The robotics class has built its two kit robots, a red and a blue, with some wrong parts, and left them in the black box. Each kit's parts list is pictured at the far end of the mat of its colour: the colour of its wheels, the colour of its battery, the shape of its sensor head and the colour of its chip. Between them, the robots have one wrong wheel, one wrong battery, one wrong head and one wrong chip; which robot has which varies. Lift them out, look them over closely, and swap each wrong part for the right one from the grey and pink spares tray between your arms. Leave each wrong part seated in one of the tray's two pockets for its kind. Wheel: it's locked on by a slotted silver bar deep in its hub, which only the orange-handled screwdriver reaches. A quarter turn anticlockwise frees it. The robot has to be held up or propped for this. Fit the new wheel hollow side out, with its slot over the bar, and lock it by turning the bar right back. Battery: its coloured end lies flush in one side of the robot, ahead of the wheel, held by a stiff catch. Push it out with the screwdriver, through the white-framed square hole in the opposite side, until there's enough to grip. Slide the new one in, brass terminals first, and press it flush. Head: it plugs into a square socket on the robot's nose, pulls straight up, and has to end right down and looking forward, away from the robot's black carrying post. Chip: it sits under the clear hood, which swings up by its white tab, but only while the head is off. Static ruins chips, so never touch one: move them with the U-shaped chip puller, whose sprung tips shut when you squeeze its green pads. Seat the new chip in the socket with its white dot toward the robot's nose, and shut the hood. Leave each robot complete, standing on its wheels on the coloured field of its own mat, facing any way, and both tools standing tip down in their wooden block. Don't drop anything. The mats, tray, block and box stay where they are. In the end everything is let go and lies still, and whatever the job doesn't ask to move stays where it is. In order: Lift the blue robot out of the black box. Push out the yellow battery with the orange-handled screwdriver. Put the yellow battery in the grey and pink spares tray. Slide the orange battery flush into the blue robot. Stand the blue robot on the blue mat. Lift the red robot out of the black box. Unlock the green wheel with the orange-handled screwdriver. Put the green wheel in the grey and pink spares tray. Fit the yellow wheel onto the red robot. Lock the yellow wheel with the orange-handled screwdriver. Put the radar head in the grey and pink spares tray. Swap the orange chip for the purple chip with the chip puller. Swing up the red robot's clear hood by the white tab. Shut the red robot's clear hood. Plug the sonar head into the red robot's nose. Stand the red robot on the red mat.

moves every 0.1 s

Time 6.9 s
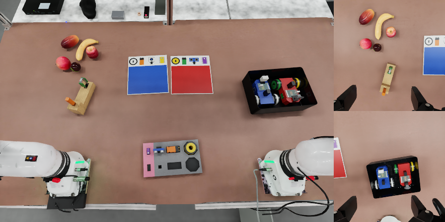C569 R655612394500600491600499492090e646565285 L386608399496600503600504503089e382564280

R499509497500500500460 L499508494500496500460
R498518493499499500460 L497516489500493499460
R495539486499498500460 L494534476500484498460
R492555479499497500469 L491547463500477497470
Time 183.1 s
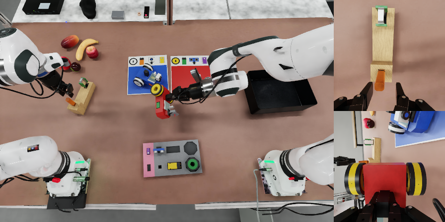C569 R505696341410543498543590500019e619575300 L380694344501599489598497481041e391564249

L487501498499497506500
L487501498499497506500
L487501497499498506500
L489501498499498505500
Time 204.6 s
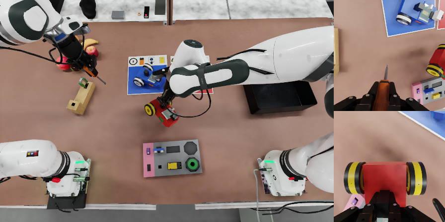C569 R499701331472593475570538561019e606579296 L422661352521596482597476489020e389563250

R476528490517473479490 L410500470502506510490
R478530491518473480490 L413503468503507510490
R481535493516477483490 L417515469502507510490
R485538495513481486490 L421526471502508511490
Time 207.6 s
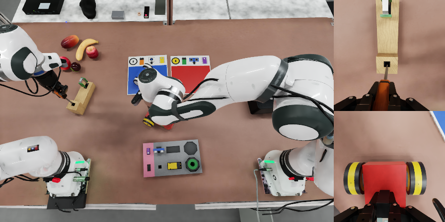C569 R492721328503600495548503588019e587594294 L375691341495598483597501476020e390563249

R502500499
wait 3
L502500499
L502500498
L502501498
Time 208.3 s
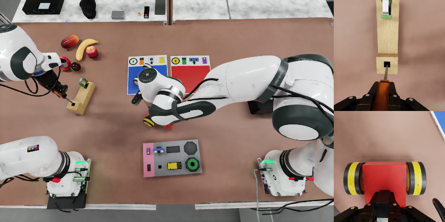C569 R492721328503600495548503588019e587594294 L375691341495599484597501476020e390564249

L501501499
L501500499
hold
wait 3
R501500499499500500523 L498503500
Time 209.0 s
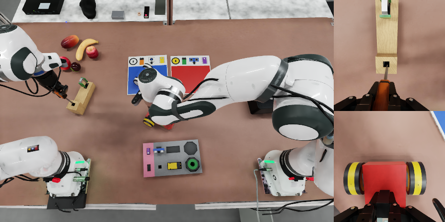C569 R492721328503600495548503588019e587594294 L376691341495599484597501476020e390564248

R501500499499500500523 L496505500
R501500499499500500523 L496508500
R500500499499500500515 L496510501
L496509502
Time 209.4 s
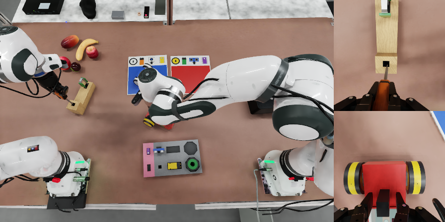C569 R492721328503600495548503588042e587594294 L375692340495599484597501476020e390564248

L497507503
L497505504
L497504504
R499493500 L497504504
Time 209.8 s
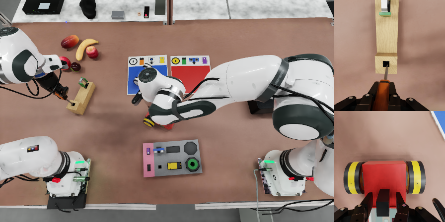C569 R492721328503600495548503588042e587594294 L375693340495599484597501476020e390564248

R499486500 L497504504
R499477501 L497504504
R499470501 L497504503
R500465500 L497504502
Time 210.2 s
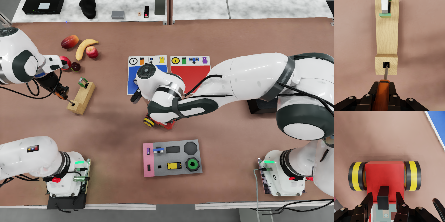C569 R492715328503600495548503588042e589592294 L375694341495599484597501476020e390563249

R501463499 L497503502
R513464492501500501494 L498501502
R524466485502501502494 L498499502
R537472478503501502494 L499497502
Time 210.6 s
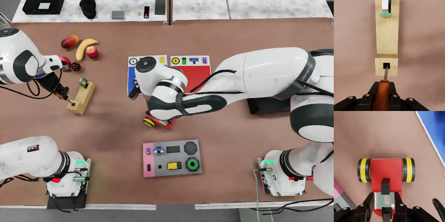C569 R493704327503600496547502588037e594586291 L375695341496599484597500476020e390563251

R547477473504501502500 L499497502
R545489475504502503500 L499498500
R540500479504503503500 L499499499
R528510486503503502500 L499499498
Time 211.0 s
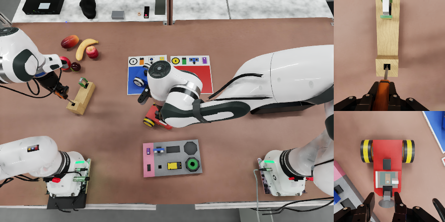C569 R504700321502600498545501589036e602578286 L375694342496599484597500476020e390563251

R517517492502503502500 L499499498
R508514497502504502500 L499499498
R503509499502504502500 L500499498
R500505501502504502500
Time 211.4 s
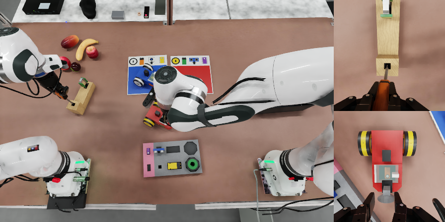C569 R508703319502600498546501589036e604576285 L375694341495599484597500476020e390563251

R499503502502503502500
R499502502502503502500
R499502502502503502500
R501502501502503501500
